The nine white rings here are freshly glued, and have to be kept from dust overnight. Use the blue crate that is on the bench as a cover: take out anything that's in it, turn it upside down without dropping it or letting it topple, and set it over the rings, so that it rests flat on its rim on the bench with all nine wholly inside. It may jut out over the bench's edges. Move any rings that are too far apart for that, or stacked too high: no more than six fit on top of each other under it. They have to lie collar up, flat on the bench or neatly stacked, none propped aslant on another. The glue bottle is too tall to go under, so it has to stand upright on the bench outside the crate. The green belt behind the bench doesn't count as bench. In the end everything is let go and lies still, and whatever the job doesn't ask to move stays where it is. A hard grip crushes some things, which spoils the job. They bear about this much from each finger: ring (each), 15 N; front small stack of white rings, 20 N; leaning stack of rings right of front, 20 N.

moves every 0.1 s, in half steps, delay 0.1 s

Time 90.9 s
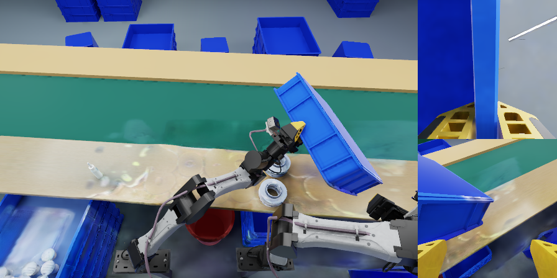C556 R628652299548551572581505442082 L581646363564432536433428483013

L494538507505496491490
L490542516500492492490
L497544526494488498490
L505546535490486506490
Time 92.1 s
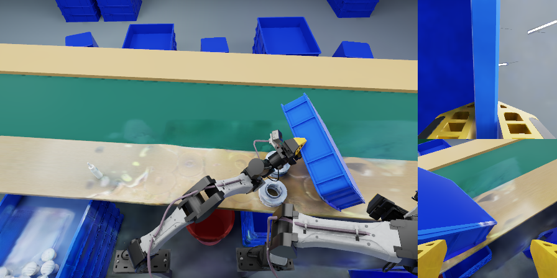C556 R628652299548551572581505442082 L590669363574441532441420489013

L492526529493482504490
L491524527495482505490
L491524527495482505490
L491524527495482505490
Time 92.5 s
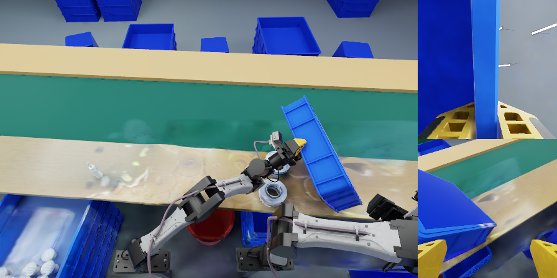C556 R628652299548551572581505442082 L591672364576444533443418491013

L491522527495484503490
L489520526495484503490
L487518525496484501490
L487514524496484501490
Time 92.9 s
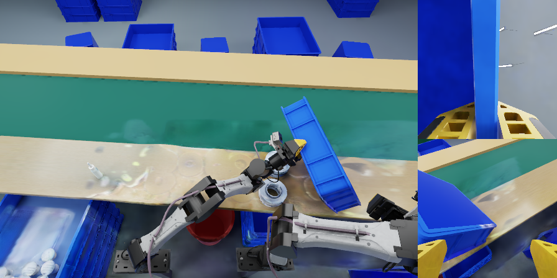C556 R628652299548551572581505442082 L591673364576445534444417491013

L487514524496484501490
L487514525496484501490
L487514524496484501490
L489510520498486501490
L492508514499488502490
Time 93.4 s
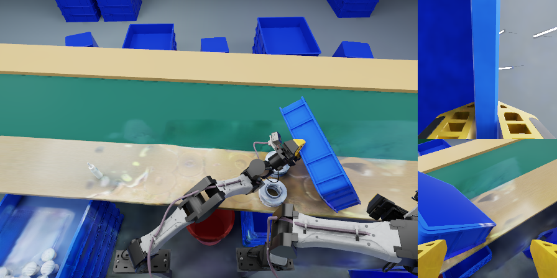C556 R628652299548551572581505442082 L591674365575445536444418491013

L495506509499492502490
L498506506
L501504502
L502504501
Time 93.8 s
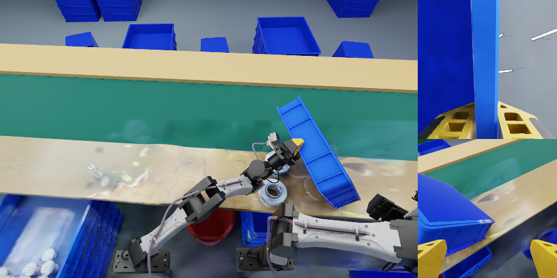C556 R628652299548551572581505442082 L590674366573445539444418488013

L502504501
L502504501
L502504501
hold
L502504501
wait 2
L502504501
hold
L495492497498500506540
L489482495500500508540
L483474493501500513540
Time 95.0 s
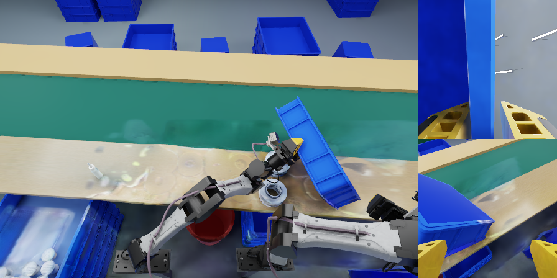C556 R628652299548551572581505442082 L589672366573444540444418488037

L488492497499502520540
L488508497497502528536
L489518495495502534517
L492526492496504538500
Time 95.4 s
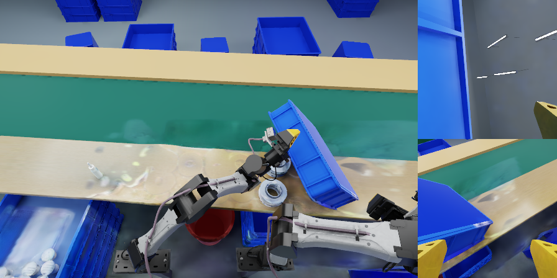C556 R628652299548551572581505442082 L585666365576451542452413488093

L489512489500504537500
L491498487506508533500
L493486486509510529500
L495480488512512524500
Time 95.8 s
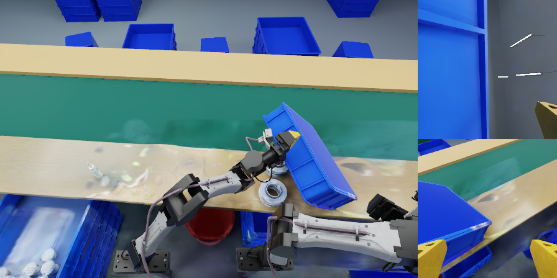C556 R628652299548551572581505442082 L584670364585469544470405492094

L495480486513516520500
L496484484513520514500
L498488483513522512500
L497488481512526509500
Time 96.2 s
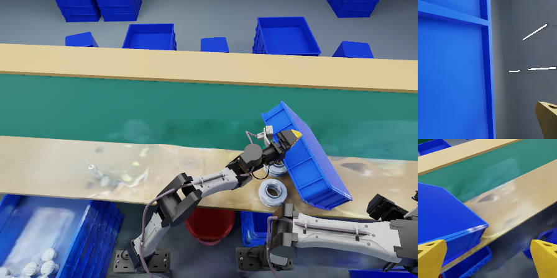C556 R628652299548551572581505442082 L583670363590480538482402491094

L497488479512530509500
L496486478512530507500
L493484480513532506500
L493482480515530504500
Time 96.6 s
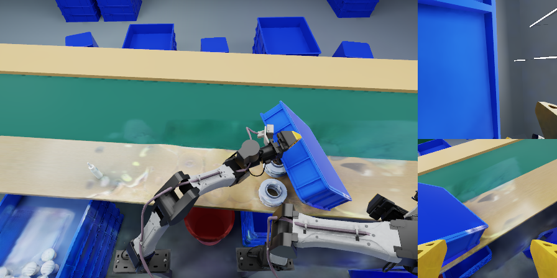C556 R628652299548551572581505442082 L583671362595484527487401490094

L491482479515530504500
L492482477518528503500
L492480477520528501500
L490482475523528500500
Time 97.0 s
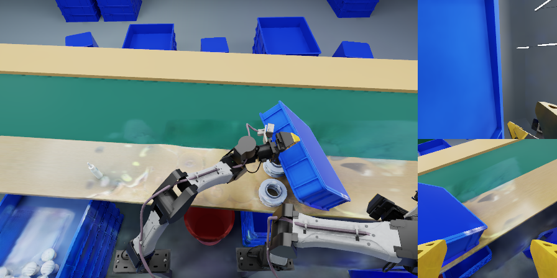C556 R628652299548551572581505442082 L582672361598487517489401488094

L490484477525528500500
L489486478529528500500
L489488478531528500500
L489490478533528499500
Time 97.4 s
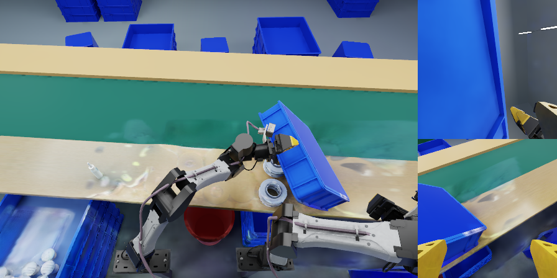C556 R628652299548551572581505442082 L580673358599488505489402482094

L489492478536526497500
L489496478538526496500
L489502480540526496500
L488508484543526495500
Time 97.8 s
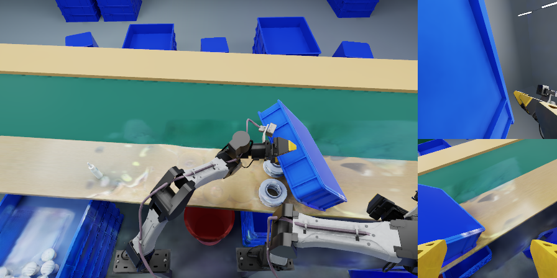C556 R628652299548551572581505442082 L578673355599488493487405471095

L487514486543524493500
L487522488545524493500
L487534488543524495500
L488544493541522494500
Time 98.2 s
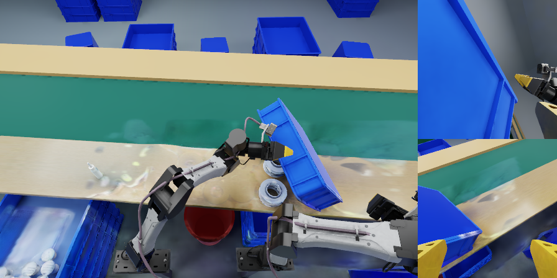C556 R628652299548551572581505442082 L575671352597488481480413455095

L491548495536518495500
L498552501525514498500
L498558506520512501500
L500562508518510501500
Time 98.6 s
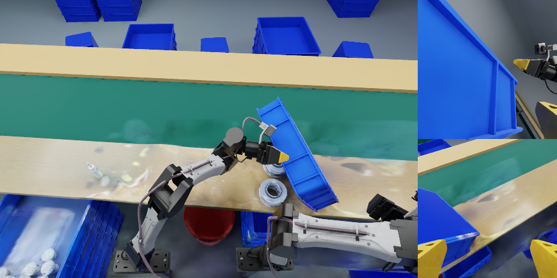C556 R628652299548551572581505442082 L572671349595488470472424441095

L500560508516510502500
L499564510514508504500
L499566510514506504500
L501564513509506505500
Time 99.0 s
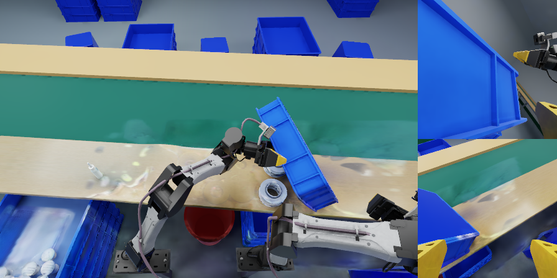C556 R628652299548551572581505442082 L571672348593489466468431435095

L503564513505504505500
L504564516500504508500
L504562516498502508500
L506562516496502507500
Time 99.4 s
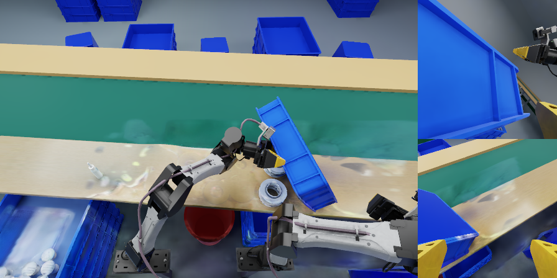C556 R628652299548551572581505442082 L570673347593489464467434432095

L506562516495502509500
L506560516493502511500
L508554510491502510500
L510540503492502508500
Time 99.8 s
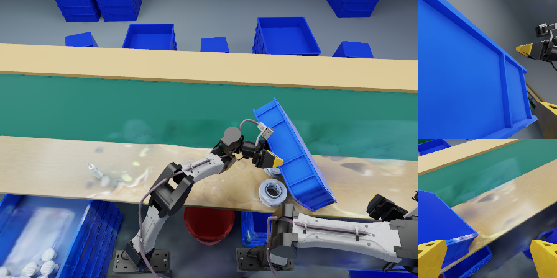C556 R628652299548551572581505442082 L570676350593490465467435431095

L510520494495504505500
L506506493
L503504495
L503504497
L502502499
L502502499
L502504499
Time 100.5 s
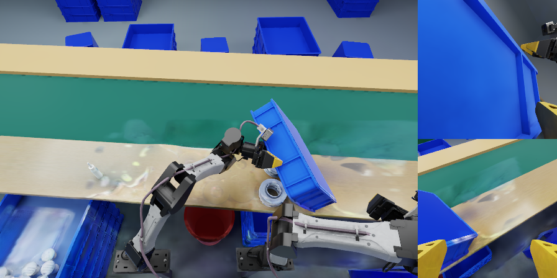C556 R628652299548551572581505442082 L570680351593492465468434432095

L502504499
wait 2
L502504499
L502504499
L501504498
L497504497496500507500
L493506496495500511500
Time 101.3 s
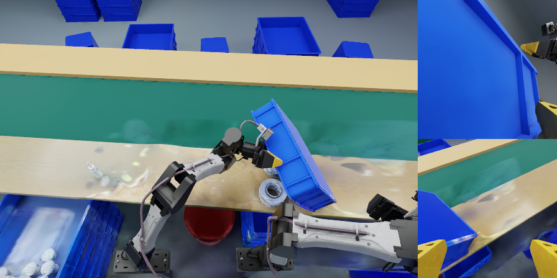C556 R628652299548551572581505442082 L570680351593492465469433433095

L487504494498500514500
L480492490503500511500
L471474484513502506500
L463456482520502501500
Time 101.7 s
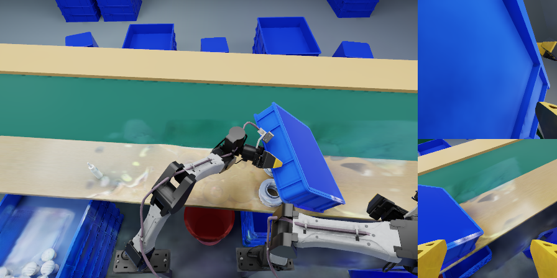C556 R628652299548551572581505442082 L571689352594502465481421442095

L456440480526504497500
L452426479532504490500
L448418478535506486500
L444418477535506486500
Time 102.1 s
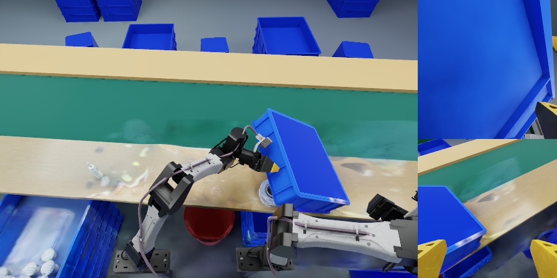C556 R628652299548551572581505442082 L568697350593513464491416447095

L439416482538506483500
L436414483539506479500
L434414484542508474500
L431418486541508472500
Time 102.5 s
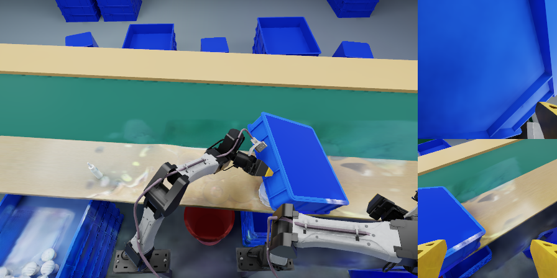C556 R628652299548551572581505442082 L563700348591519464496416446095

L429426485539508471500
L430434483538508473500
L434442484539508471500
L436442485540508467500
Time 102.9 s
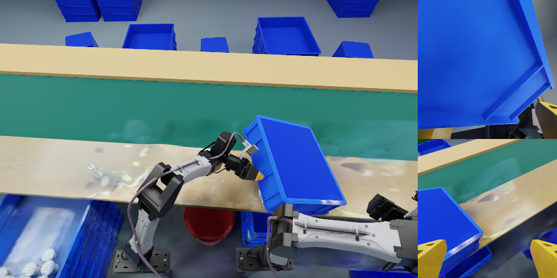C556 R628652299548551572581505442082 L555704347591520464495419442095

L440446484538508465500
L443450483536508466500
L448456484534510468500
L454462486531510469500
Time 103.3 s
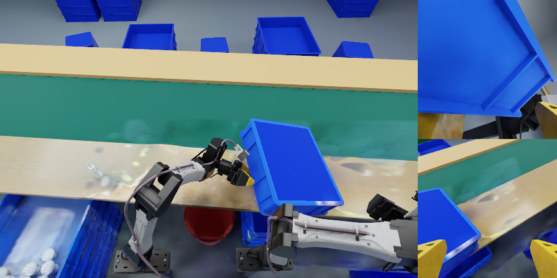C556 R628652299548551572581505442082 L548710346593516466489425435095

L464472488529508470500
L472492488523508475500
L482518491515506481500
L487536494510506486500
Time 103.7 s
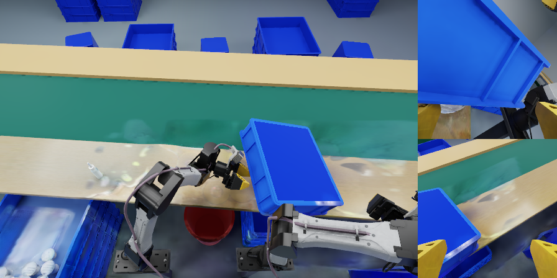C556 R628652299548551572581505442082 L545711345594507466478437426095

L491520495506504491500
L495510497508502492500
L499496498514502487500
L500494500516502486500
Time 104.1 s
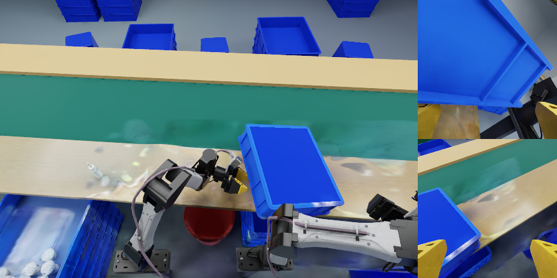C556 R628652299548551572581505442082 L544720344594505465476435428095

L499496502513502489500
L501490504513500489500
L503478505518500488500
L505472505518502488500
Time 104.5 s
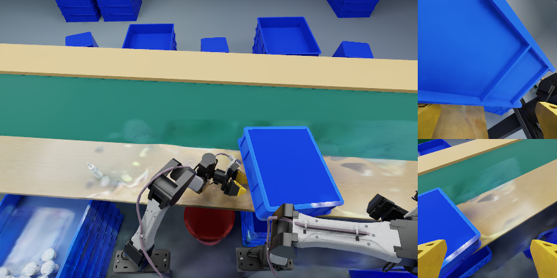C556 R628652299548551572581505442082 L544726344594504465476434429095

L507470506520502487500
L509470506520502487500
L511472507520500487500
L511472507520500487500
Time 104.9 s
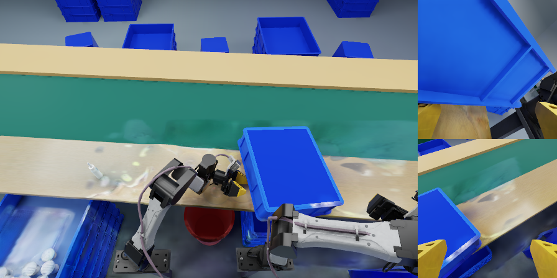C556 R628652299548551572581505442082 L544727344594504465476434429094

L509472506518500488500
L507472506517500490500
L507472506515500490500
L507472506515500490500
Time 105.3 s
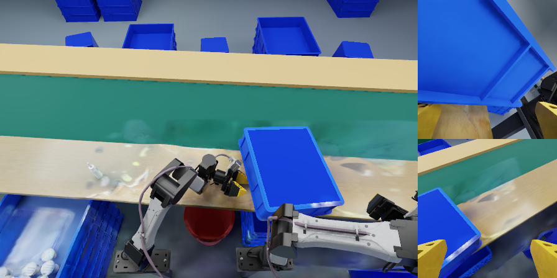C556 R628652299548551572581505442082 L545727345593503465475435428094

L507472506515500490500
L505472503515500492500
L505472505515500492500
L505472505512500493500
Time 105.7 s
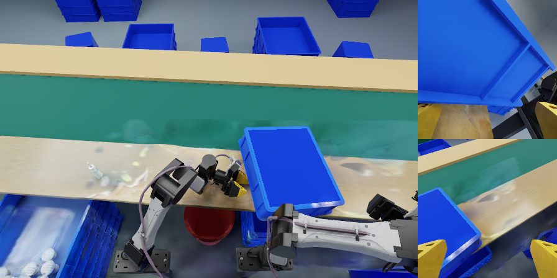C556 R628652299548551572581505442082 L545727345593503464474436427094

L503474505510500492500
L501478502508498494500
L501482502505498497500
L499486502
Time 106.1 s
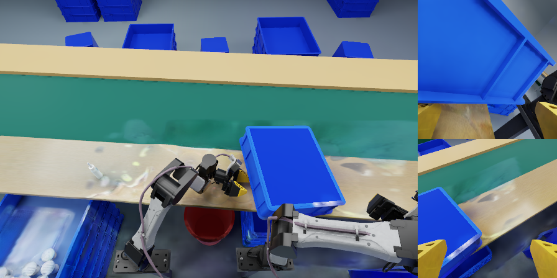C556 R628652299548551572581505442082 L546726345593502464472441425094

L499486502
L499482502
L499486502
L498492501
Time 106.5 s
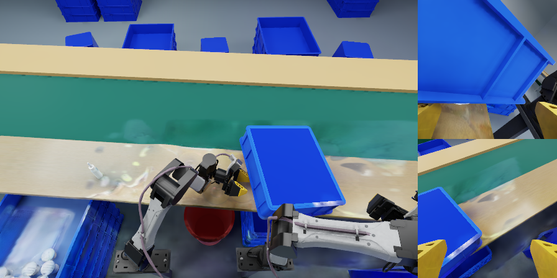C556 R628652299548551572581505442082 L546725345593502464472441424094

hold
L498504499
L498506499
L498506499
L498506499
L498506499
L498506499
L498506499
L498506499
L498504499
L498504499
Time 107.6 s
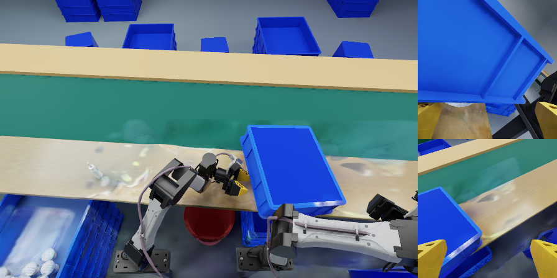C556 R628652299548551572581505442082 L546723345594502465472442424094

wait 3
L500504500
L500508500
L501512498501502502500
L501518498
L502520499503502505500
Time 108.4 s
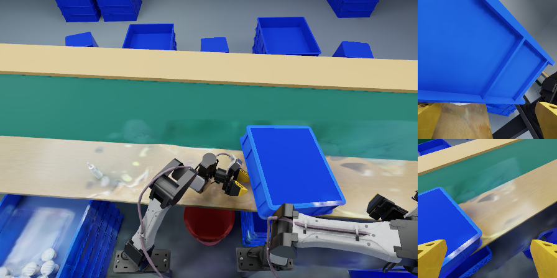C556 R628652299548551572581505442082 L546725345594503465473440424094

L502520501505502505500
L504516501507502506500
L506504502512502503500
L506504502510502503500
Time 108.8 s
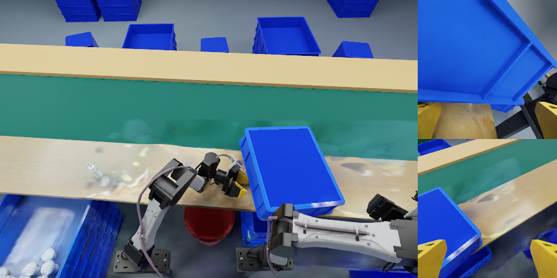C556 R628652299548551572581505442082 L545728345593508465477438425094

L506504500510502503500
L508504502509502505500
L508504502509504506500
L508504502511504507500
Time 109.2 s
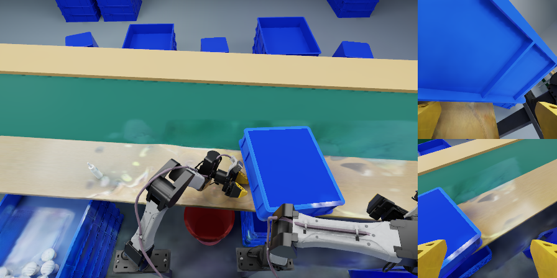C556 R628652299548551572581505442082 L545729344593512465480438424094

L508506500511504505500
L508506500514504504500
L508506500511504505500
L508506502511504507500
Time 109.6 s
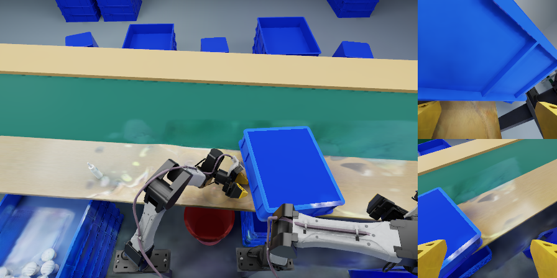C556 R628652299548551572581505442082 L545730344592519465483439423094

L508506502511506507500
L508508500511506507500
L509512498510506509500
L507514496510506511500
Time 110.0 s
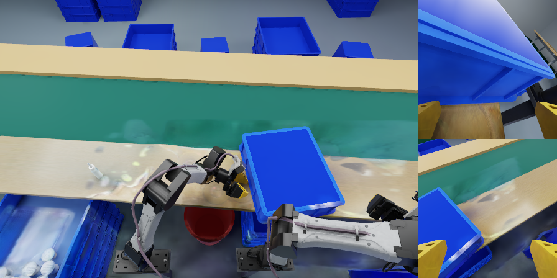C556 R628652299548551572581505442082 L545731345590526465486441420094

L509514496509508513500
L509510498510508511500
L510508501511508507500
L501508498508506502500
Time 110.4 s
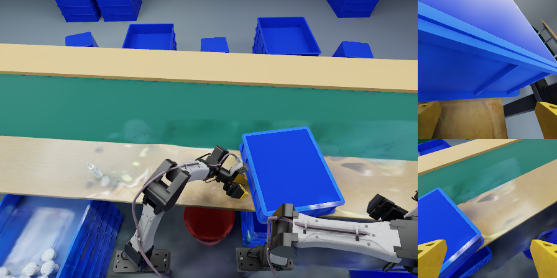C556 R628652299548551572581505442082 L545732344587534464489443419094

L489510495504504499500
L476510489
L461512483491504502500
L448504478486504505500
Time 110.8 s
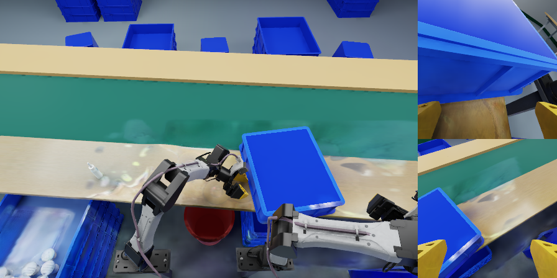C556 R628652298548551572581505442082 L545730344586537465487449415094

L437494481487502503500
L436470483490502499500
L439454480490504497500
L445444481491506495500
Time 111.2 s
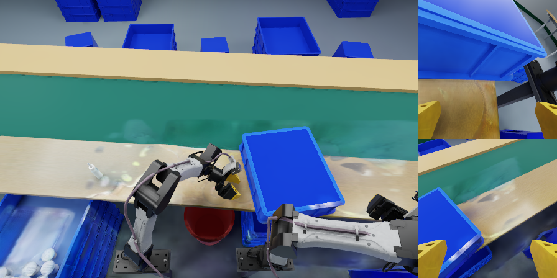C556 R628652298548551572581505442082 L535727342584540465490447416094

L449442482491504494500
L458438493494504490500
L466428503499502487500
L483448508499502487500
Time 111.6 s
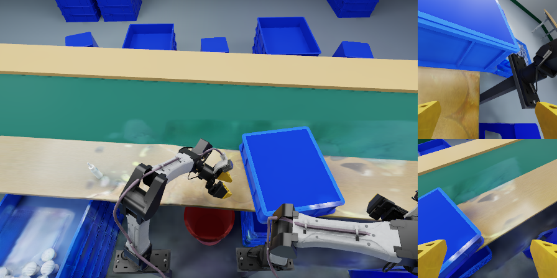C556 R628652298548551572581505442082 L526717340583541463491445417094

L498470508499502487500
L503490503492502492500
L502500501487502494500
L502500501487500494500
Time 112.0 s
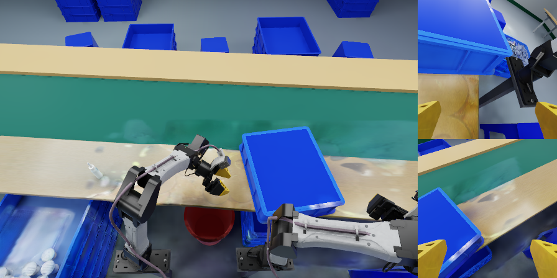C556 R628652298548551572581505442082 L525711341585540465488450414094

L504500501487500494500
L503504503486500496500
L503508503488500499500
L501512502489498501500
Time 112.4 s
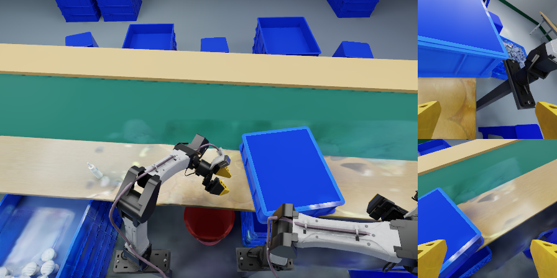C556 R628652298548551572581505442082 L525709341586537464486449415094

L498516499491498504500
L499512498495498503500
L499510498
L499510498
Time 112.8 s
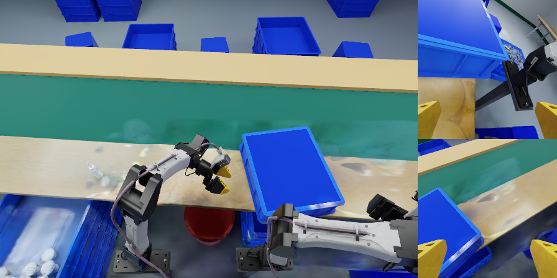C556 R628652298548551572581505442082 L525710341586536463487446417094

L497510495
L497510495
L499508498
L499504498
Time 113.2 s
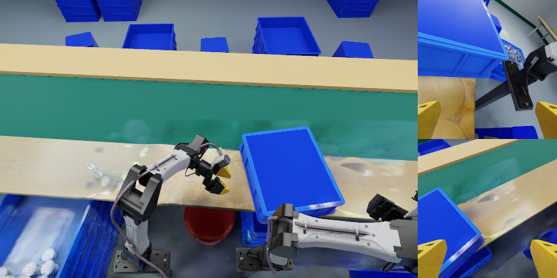C556 R628652298548551572581505442082 L525711341586536463487446417094

hold
hold
hold
hold
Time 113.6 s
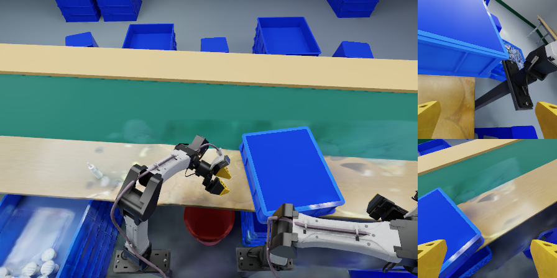C556 R628652298548551572581505442082 L525711341586536463487445417094

hold
hold
hold
hold
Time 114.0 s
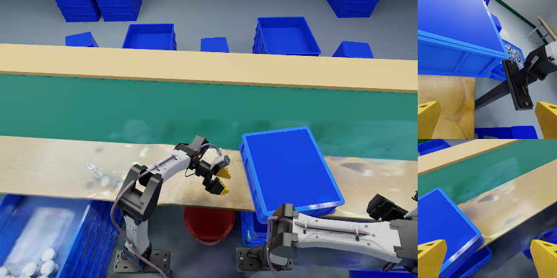C556 R628652298548551572581505442082 L525711341586536463487445417094

hold
hold
hold
hold
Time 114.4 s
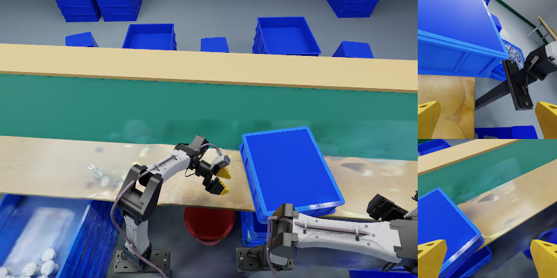C556 R628652298548551572581505442082 L525711341586536463487445417094

hold
hold
